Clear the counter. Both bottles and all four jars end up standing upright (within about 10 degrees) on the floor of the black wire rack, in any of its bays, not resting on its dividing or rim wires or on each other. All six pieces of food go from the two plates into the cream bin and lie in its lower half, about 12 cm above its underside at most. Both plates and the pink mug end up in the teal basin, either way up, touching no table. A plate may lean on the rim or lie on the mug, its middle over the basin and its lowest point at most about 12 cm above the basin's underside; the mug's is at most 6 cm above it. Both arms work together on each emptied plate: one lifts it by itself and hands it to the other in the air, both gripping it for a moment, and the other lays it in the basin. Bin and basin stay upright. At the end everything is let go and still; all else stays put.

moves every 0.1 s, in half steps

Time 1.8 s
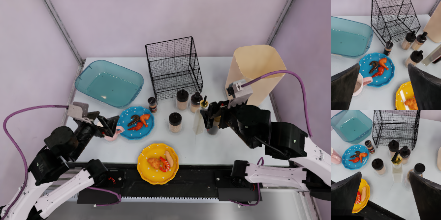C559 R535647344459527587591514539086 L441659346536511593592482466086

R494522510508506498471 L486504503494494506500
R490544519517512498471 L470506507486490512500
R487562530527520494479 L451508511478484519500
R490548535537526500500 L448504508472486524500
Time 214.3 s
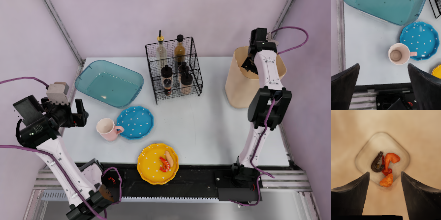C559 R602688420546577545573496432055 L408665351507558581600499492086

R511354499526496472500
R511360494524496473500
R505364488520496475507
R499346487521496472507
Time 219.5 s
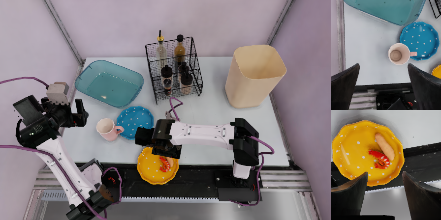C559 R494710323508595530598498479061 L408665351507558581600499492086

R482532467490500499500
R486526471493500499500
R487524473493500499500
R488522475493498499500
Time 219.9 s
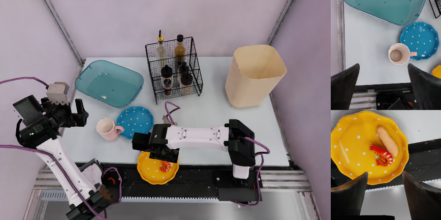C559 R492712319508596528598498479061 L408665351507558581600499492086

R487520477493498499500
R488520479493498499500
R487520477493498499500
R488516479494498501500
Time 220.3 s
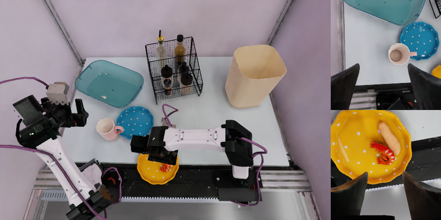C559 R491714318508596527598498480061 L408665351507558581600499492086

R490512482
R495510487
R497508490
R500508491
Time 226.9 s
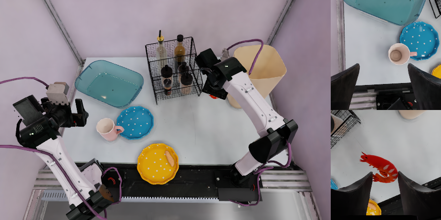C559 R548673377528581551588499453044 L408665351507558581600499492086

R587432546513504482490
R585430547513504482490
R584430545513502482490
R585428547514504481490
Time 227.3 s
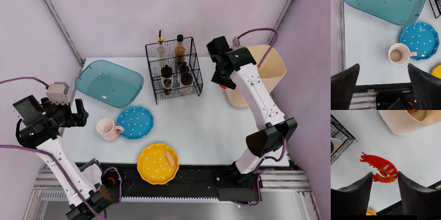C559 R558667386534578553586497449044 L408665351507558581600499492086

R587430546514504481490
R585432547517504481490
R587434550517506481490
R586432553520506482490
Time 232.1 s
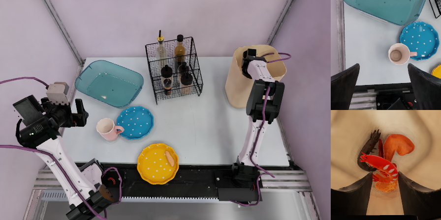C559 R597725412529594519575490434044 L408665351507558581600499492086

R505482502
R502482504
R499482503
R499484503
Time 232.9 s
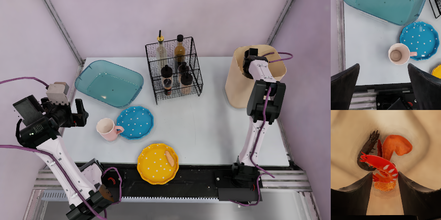C559 R597723412529594520575491434044 L408665351507558581600499492086

R499494503
hold
hold
hold
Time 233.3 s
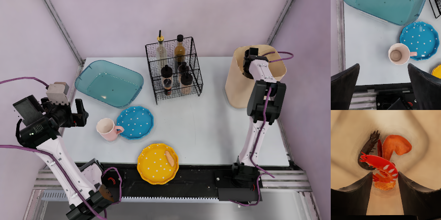C559 R597722412529594521575492434044 L408665351507558581600499492086

R500502500498500501515
R500502500498502501515
R500502500500502500515
hold
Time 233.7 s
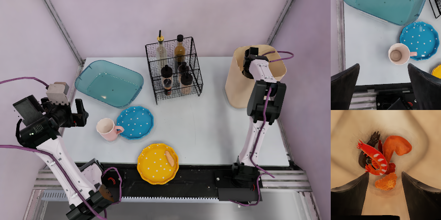C559 R597722413529593521575492434058 L408665351507558581600499492086

R499506498
R501506497
R501506497
R506472503506500494500
R511438512514500488500
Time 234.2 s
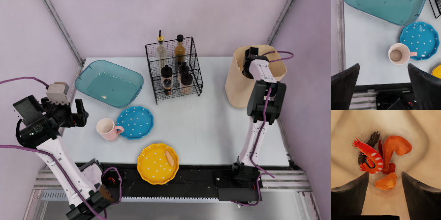C559 R597722413529593521575492434058 L408665351507558581600499492086

R519392522523500480500
R527348528535500472500
R528318530539498467500
R522312524540498464500
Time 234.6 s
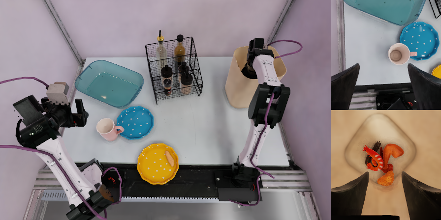C559 R601703417538586535574495433058 L408665351507558581600499492086

R517320518535496465500
R513334511531498465500
R512340505529498466500
R513338502527498467500
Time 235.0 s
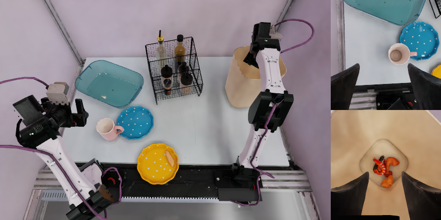C559 R602678421548572550574497433058 L408665351507558581600499492086

R507336496526498468480
R504332491525498470480
R479370470512494475485
R460416453498488480500
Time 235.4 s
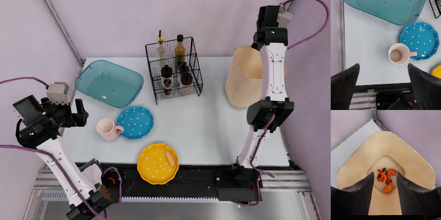C559 R601653421554557562576499435038 L408665351507558581600499492086

R442472441483484486500
R433496432479482491500
R434500429480482493500
R434504427483482494500
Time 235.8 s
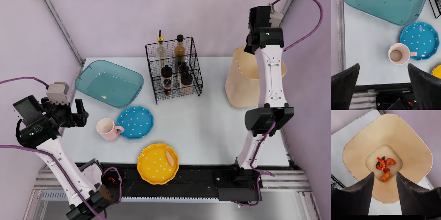C559 R590651412549561563582493443038 L408665351507558581600499492086

R435508431483482494500
R435516436481482495500
R435520440481482495500
R435528440481482495500
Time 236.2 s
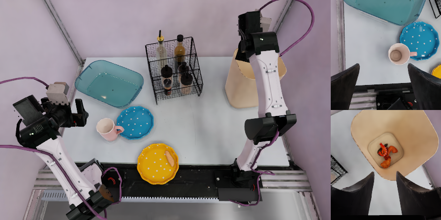C559 R578652402542565563588488454038 L408665351507558581600499492086

R436534437480482497500
R436534437483484498500
R438532441484484500500
R436538442485484502500
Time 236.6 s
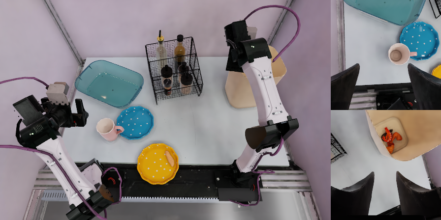C559 R568656393536571561592483466038 L408665351507558581600499492086

R437542443485484502500
R436546442483484502500
R434546443484484504500
R432548444484484504500
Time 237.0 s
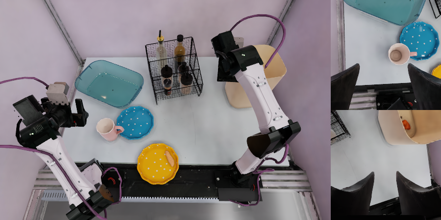C559 R558661384529575559595481477038 L408665351507558581600499492086

R432552444484484504500
R432554444484484504500
R435556444484486504500
R437556443483486507500
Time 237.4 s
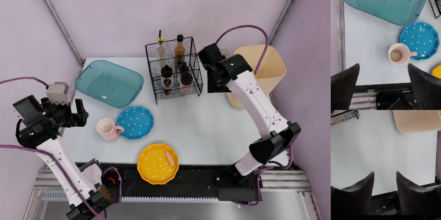C559 R548668376523580556597480488038 L408665351507558581600499492086

R437556443483486507500
R437556443483486507500
R437558443485484506500
R435560444484484504500
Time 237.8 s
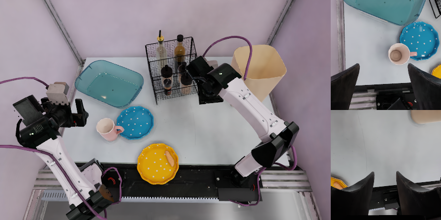C559 R539676367516585551598481500038 L408665351507558581600499492086

R435560444485486506500
R433556448486486508500
R434558450487486509500
R432558451487486509500
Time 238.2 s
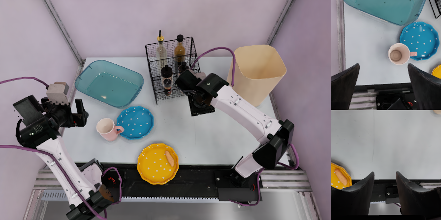C559 R530683358511589545598482511038 L408665351507558581600499492086

R431560449489486509500
R431560449489486509500
R430562447488486507500
R431564449486488508500
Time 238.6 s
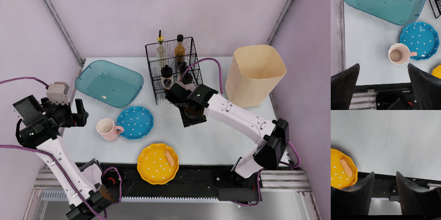C559 R521690350504591541597486521038 L408665351507558581600499492086

R431566449485488506500
R431574449484488504500
R430576447484486504500
R431576445484486504500
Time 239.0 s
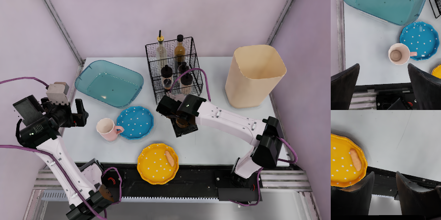C559 R512697342499594535595490530038 L408665351507558581600499492086

R431574445484486504500
R432574444484486504500
R450560459488492502500
R456556462490492503500
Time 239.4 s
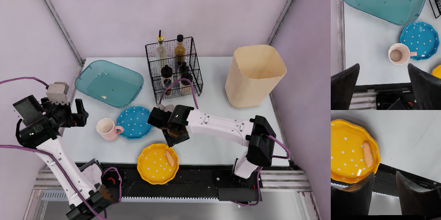C559 R504705335494595530592494538038 L408665351507558581600499492086

R461550467490494503500
R462552464491494500500
R469548469490494499500
R476546472492496498500
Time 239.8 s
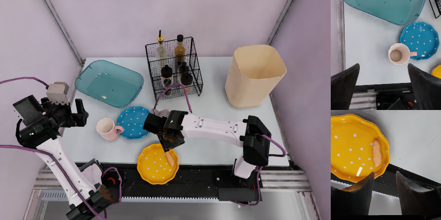C559 R499708331491596527591496542038 L408665351507558581600499492086

R482540476493496499500
R482540476495496498500
R485540476494496497500
R486540478494498497500
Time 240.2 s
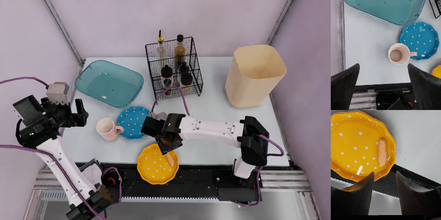C559 R496710329489596526589498545038 L408665351507558581600499492086

R487540480494498497500
R488538479494498497500
R489536481494498497500
R494534485494500494500
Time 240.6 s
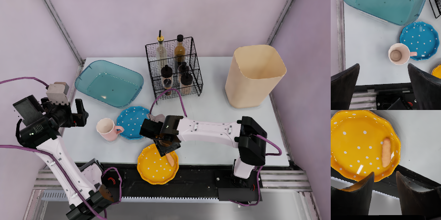C559 R494711327488596524589499546038 L408665351507558581600499492086

R498532488494500494500
R501530490494500494500
R501528490495500496500
R501526490
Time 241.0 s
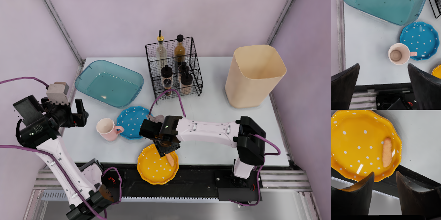C559 R494712327488596524589500546038 L408665351507558581600499492086

R501526490
R502524492
R499516494
R498508496
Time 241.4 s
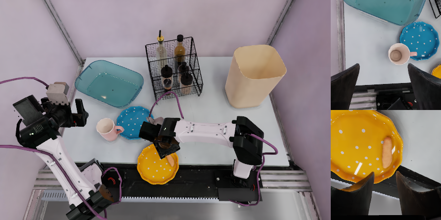C559 R494715326490597522589498546038 L408665351507558581600499492086

R499500498
hold
hold
hold
R499524507
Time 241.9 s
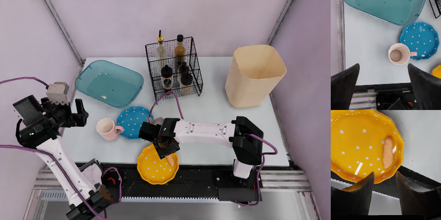C559 R494715326490597522589499546038 L408665351507558581600499492086

R498548513
R496570514502502499500
R493578516
R487572514
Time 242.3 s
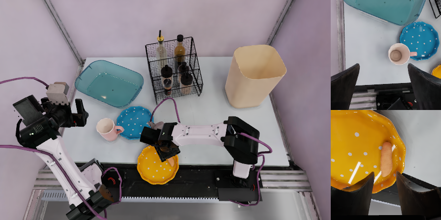C559 R495726325493598521589496546038 L408665351507558581600499492086

R485564515503500505500
R485540515504500507500
R487520514504500507500
R489504513503500505500
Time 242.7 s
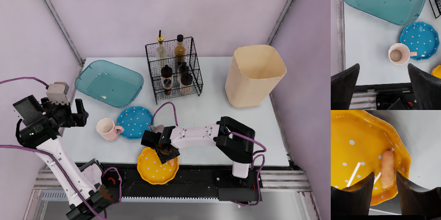C559 R495732325493597521589497546038 L408665351507558581600499492086

R489502513
R489502513
R489502513503500505500
R489502513503500505463
R491502512503502505463
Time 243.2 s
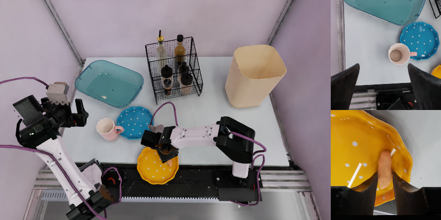C559 R494732326491597522589498546025 L408665351507558581600499492086

R497502511501502502476
R499502510503502501476
R499502510503502501476
R499468510
R499434510
